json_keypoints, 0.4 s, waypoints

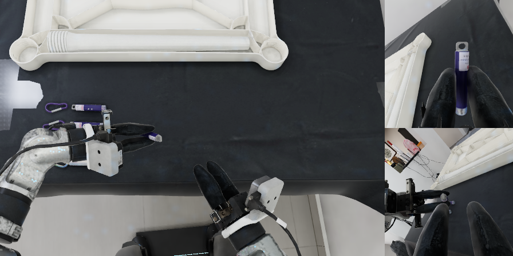R 230 -54 153, 90 42 -12, 25 -72 -64, 18. L 304 39 117, 13 -93 -35, -84 9 -54, 12. Camera 149 -8 719, 26 -5 -96, -11 -99 3
{"right": {"points": [121.6, -103.9, 167.4, 224.9, -40.1, 165.4, 234.4, -67.2, 141.2]}, "left": {"points": [289.2, 150.2, 159.1, 291.1, 40.3, 108.3, 317.7, 37.4, 125.5]}}

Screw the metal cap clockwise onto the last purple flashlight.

{"right": {"points": [114.4, -126.5, 175.0, 218.2, -63.3, 174.4, 227.8, -91.0, 149.4]}, "left": {"points": [293.1, 165.4, 157.8, 310.1, 56.2, 110.0, 327.1, 56.1, 120.4]}}
